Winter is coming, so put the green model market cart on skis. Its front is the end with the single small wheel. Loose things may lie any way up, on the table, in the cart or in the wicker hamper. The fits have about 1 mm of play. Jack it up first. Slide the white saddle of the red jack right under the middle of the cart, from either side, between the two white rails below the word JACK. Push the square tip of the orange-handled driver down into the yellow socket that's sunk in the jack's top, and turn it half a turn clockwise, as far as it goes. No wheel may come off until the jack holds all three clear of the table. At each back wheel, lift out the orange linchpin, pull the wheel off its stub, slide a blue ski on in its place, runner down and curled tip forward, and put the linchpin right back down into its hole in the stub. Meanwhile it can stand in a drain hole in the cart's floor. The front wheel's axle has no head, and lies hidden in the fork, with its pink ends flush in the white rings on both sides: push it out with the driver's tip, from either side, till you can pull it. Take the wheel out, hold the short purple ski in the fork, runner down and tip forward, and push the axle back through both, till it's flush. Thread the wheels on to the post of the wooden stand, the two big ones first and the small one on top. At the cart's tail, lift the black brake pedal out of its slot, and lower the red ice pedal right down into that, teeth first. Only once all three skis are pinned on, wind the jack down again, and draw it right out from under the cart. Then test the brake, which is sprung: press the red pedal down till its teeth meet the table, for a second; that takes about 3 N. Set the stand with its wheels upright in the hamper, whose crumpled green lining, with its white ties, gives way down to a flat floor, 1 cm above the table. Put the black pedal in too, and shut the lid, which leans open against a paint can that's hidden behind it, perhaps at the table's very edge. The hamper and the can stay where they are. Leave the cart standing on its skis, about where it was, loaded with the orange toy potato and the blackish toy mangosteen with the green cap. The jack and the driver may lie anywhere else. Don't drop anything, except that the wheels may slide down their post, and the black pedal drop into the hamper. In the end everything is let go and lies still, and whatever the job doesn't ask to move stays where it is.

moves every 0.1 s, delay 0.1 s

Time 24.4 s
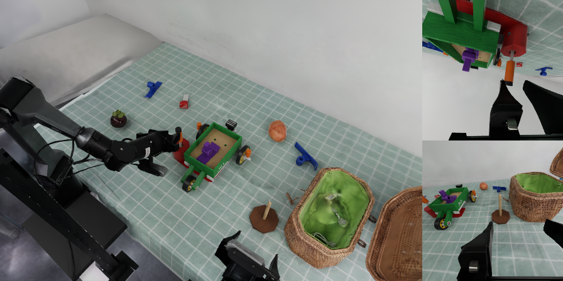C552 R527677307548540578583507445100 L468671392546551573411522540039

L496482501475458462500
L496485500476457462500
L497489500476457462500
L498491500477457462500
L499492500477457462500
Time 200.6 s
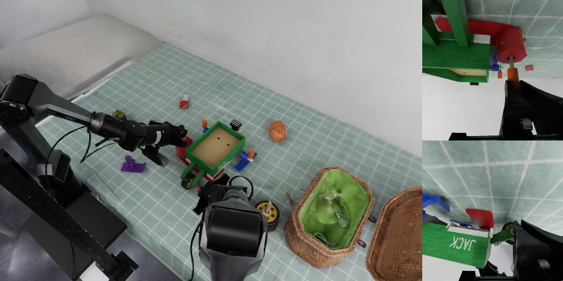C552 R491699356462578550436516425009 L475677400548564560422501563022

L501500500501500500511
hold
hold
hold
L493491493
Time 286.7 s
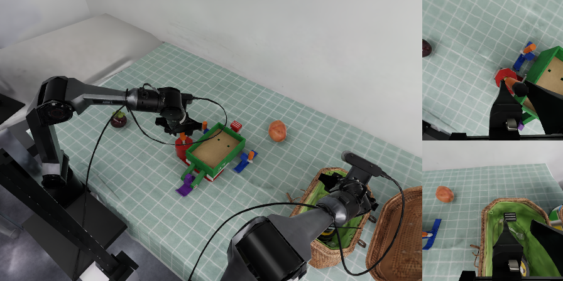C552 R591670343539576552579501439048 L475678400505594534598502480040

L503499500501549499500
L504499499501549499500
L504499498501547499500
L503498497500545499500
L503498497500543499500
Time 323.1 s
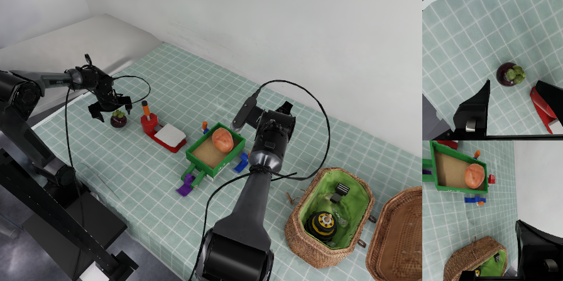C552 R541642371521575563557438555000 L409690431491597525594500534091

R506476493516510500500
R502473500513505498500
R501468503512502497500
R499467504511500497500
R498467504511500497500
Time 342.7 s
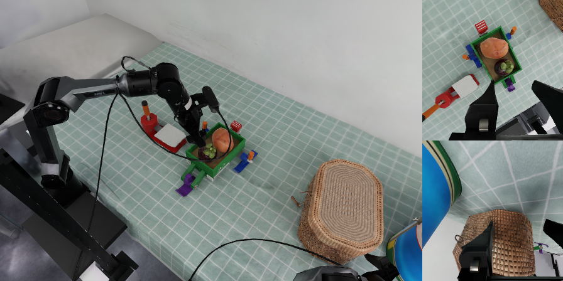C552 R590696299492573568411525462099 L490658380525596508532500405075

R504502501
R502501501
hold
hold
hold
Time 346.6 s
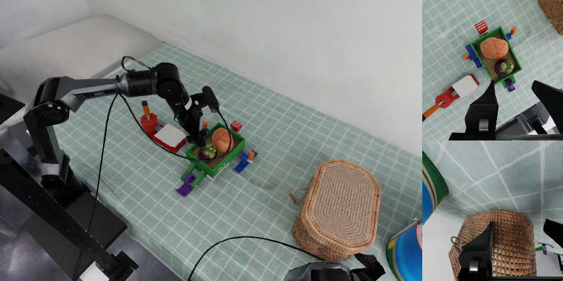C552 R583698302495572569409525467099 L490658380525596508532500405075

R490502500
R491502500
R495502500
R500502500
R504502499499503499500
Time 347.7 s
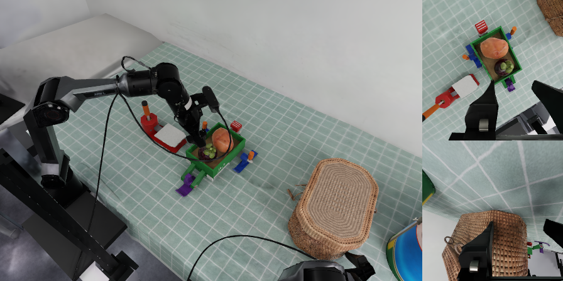C552 R578698302494572569409524467099 L490658380525596508532500405075

R504500499
R503500499
hold
hold
hold
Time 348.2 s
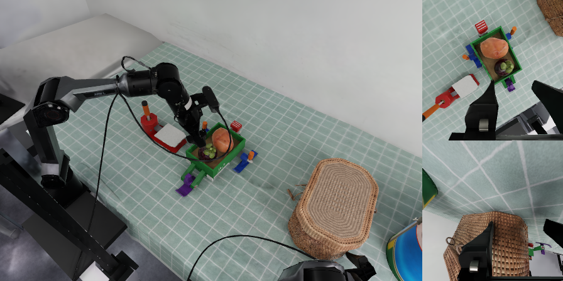C552 R578698302495572569409525467099 L490658380525596508532500405075

R500500494
R500501487499501501500
R492497479
R484493471
R478487468499498500500
R474482467499496499500
R472467469493488490500
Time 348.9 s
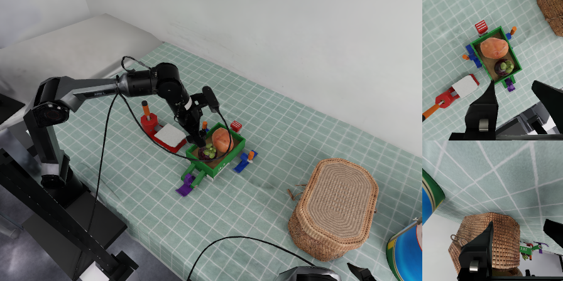C552 R576695293498574568408525470099 L490658380525596508532500405075

R471453472487481481500
R468445482480472473490
R465443490476466469490
R465447505475460468482
R466450518475456468487
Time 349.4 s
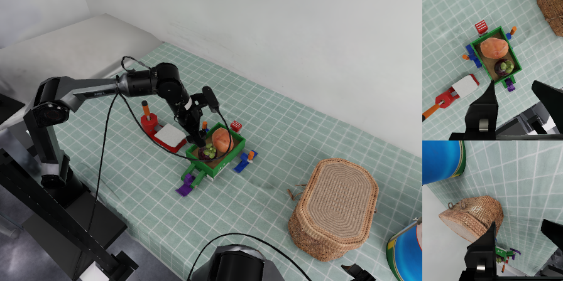C552 R566674285509586550435543437086 L490658380525596508532500405075

R482458536481454472481
R498463549487454475486
R517474558492459481484
R529482561494463484490
R540491562496469486491
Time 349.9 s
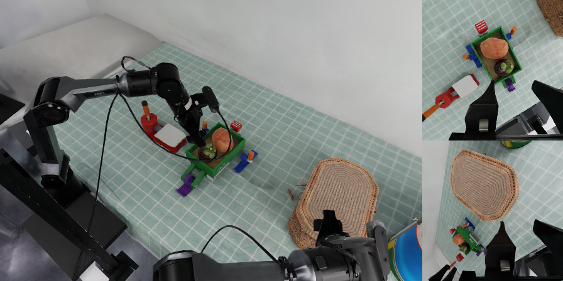C552 R562657304515590541502541409057 L490658380525596508532500405075

R545496562497473486495
R547500562497475485500
R547502563497477484500
R547505563497478482500
R547506563497479481500
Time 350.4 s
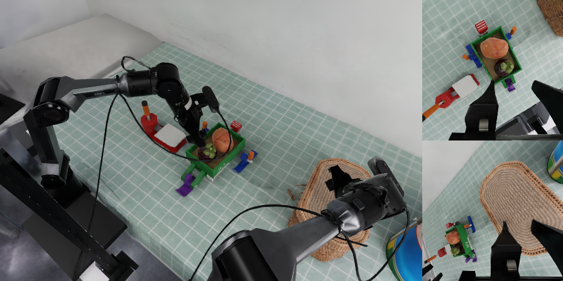C552 R578655331515588544543535417050 L490658380525596508532500405075

R548507563498479480500
R548508564498480479500
R547509564498481477500
R547509564498481476500
R544511557498484477500
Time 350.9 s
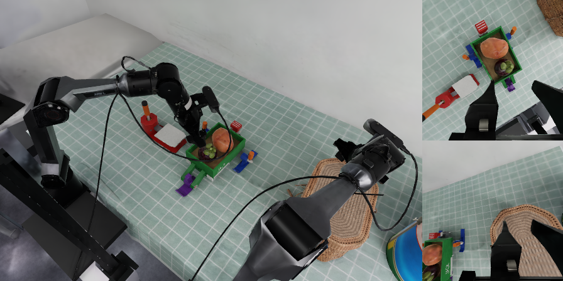C552 R596659359524584549572519433050 L490658380525596508532500405075

R542512550498487480500
R530516532497492487500
R520520518496496493500
R512523507494498498500
R509524503493499500500
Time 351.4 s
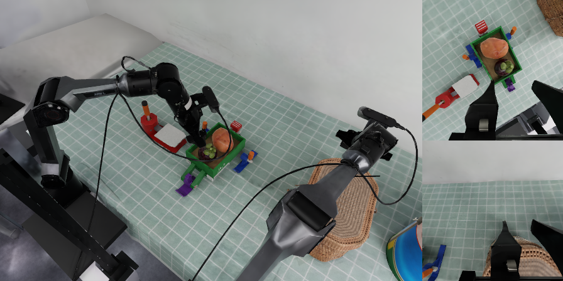C552 R608667375531581551582504443050 L490658380525596508532500405075

R505525500493499502500
R503527499492500503500
R502519499494500502500
R502510499496500501500
R502504498
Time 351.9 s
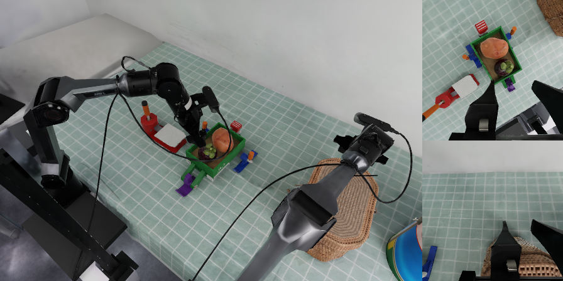C552 R609675376528585545583503444050 L490658380525596508532500405075

R503501498
R503501498
R503501498
R502502498
R501502499
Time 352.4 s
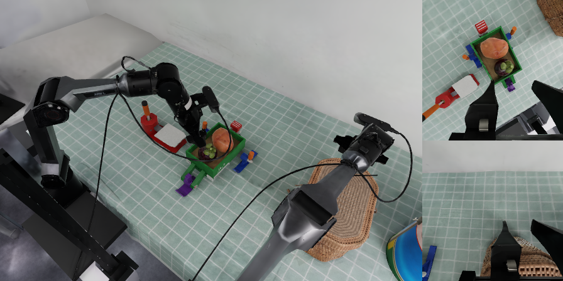C552 R610675376528585544583502444050 L490658380525596508532500405075

hold
hold
hold
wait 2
R499499496
R498500492
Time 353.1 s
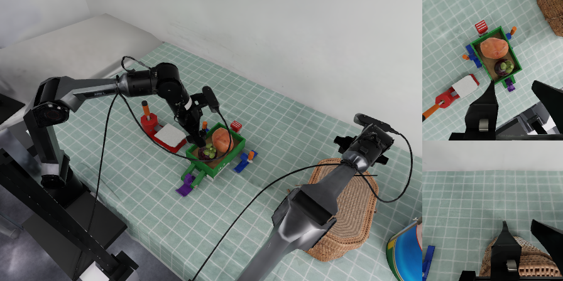C552 R610676375528586543583501444050 L490658380525596508532500405075

R496500489
R497497490
R500494490502501497500
R502493489502503498500
R502495488502504499500
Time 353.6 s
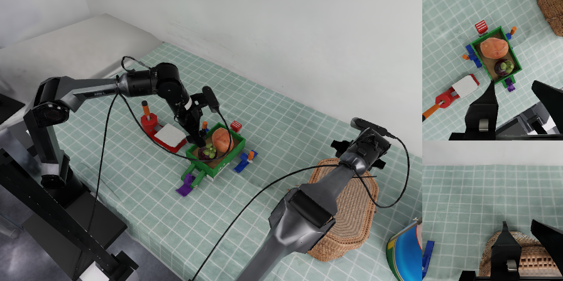C552 R607677372528586542583501444050 L490658380525596508532500405075

R503497487501504500500
R503499486501504500500
R502501484500504501500
R502502483500505501500
R501504483500505501500
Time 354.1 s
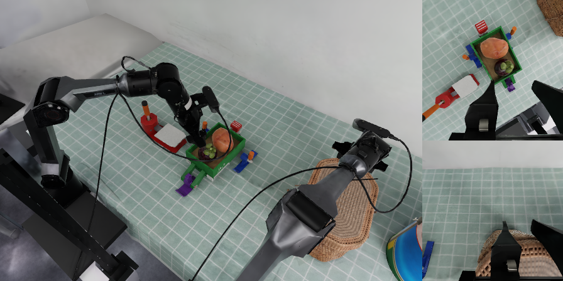C552 R607675369531585543582500442050 L490658380525596508532500405075

R501506485499504502500
R501507488499503502500
R500508489498503503500
R500508489498502503500
R500508490498502503500
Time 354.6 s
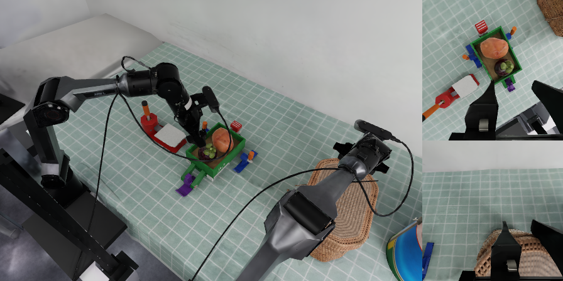C552 R608674368533584544580500440050 L490658380525596508532500405075

R500508490498502503500
R500508491498502503500
R500508492498502503500
R500507495
R499507496
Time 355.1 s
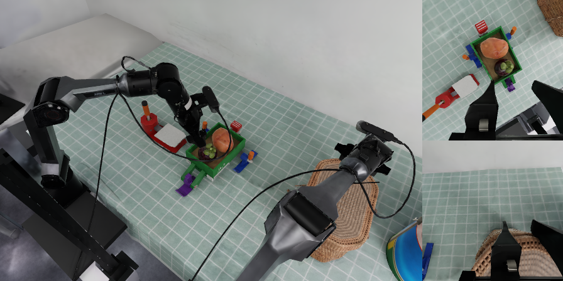C552 R608674367533584543579500439050 L490658380525596508532500405075

R499506496
R499506497
R499505497
R499505497
R499505498
R499505498
R499504498
R499504498
R499504498
R499504498
R499504498
R499504499
R499504499
R499504499
R499504499
R499504499
R501502505
R503500510498499501500
R504503511497499502500
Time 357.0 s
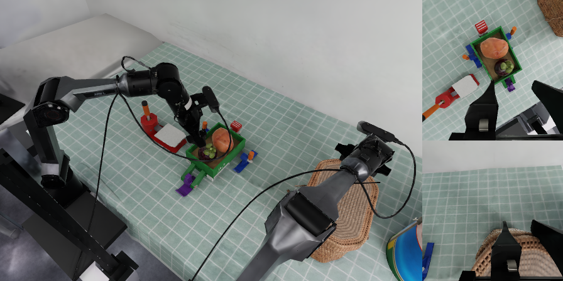C552 R608674366532585542579501438050 L490658380525596508532500405075

R505506513496499502500
R504506513497499502500
R502504513497498502500
R500501512
R498498511500497498500
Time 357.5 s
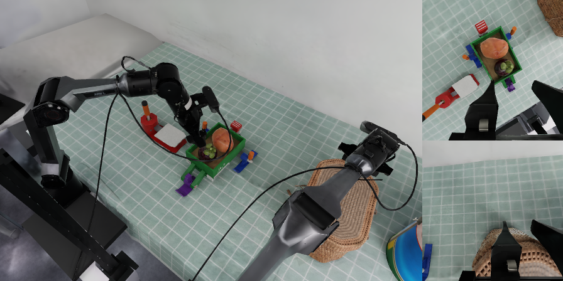C552 R611678367527589536578502437050 L490658380525596508532500405075

R497496507501497498500
R496497504500498498500
R494497501499498498500
R493497499499497499500
R492497499499497499500
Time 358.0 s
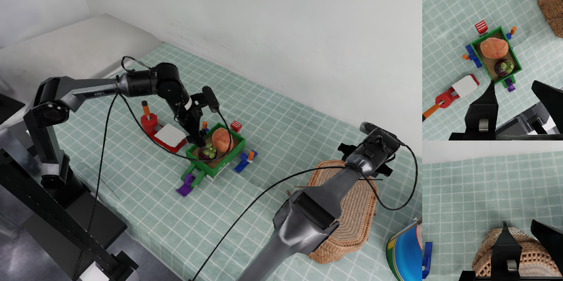C552 R610678366526590534577502437050 L490658380525596508532500405075

R492496499499497499500
R492496499499497499500
R492496499499496499500
R494495502500496498500
R496495504500496497500
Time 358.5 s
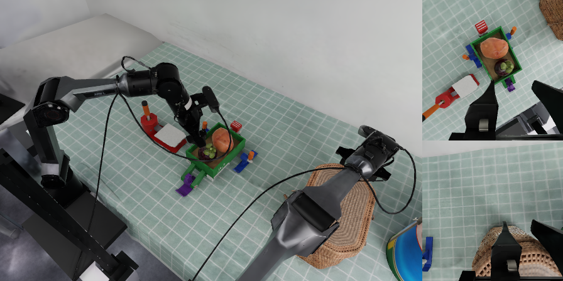C552 R607678363523592531577502436050 L490658380525596508532500405075

R497495506501496497500
R498494507501497497500
R499494508501497497500
R499494508501497497500
R499494508501497497500
R499494508501497497500
R500495507501497497500
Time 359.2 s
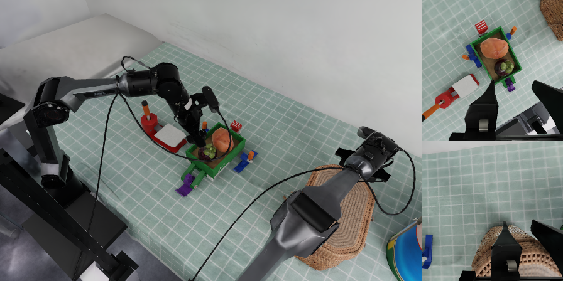C552 R607679362523592531577502437050 L490658380525596508532500405075

R500495506501498498500
R500496505
R500496505
R500496504
R500497504
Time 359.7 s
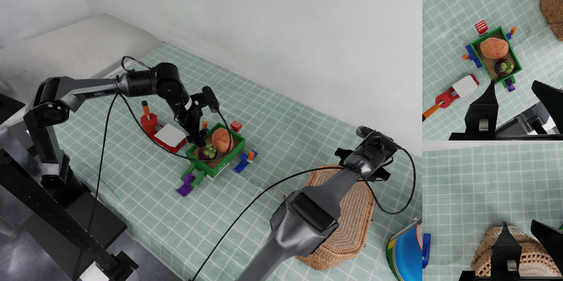C552 R607678362524592530579500438050 L490658380525596508532500405075

R500497503
R501497501
R501497501
R502497500
R502497500
R502497500
R502497500
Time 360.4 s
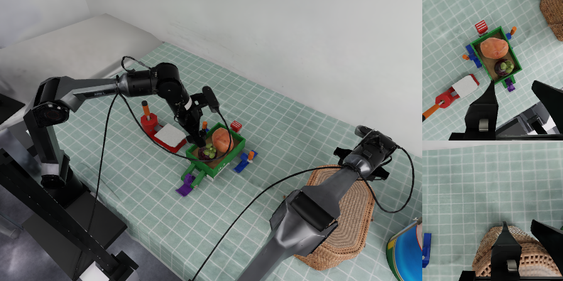C552 R606679363523593530579500439050 L490658380525596508532500405075

R501498500
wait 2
R501490500502500498500
R501481500504500497500
R501472500506500496500
R502466501507500495500
R502463499507500494500
R501463497506500495500
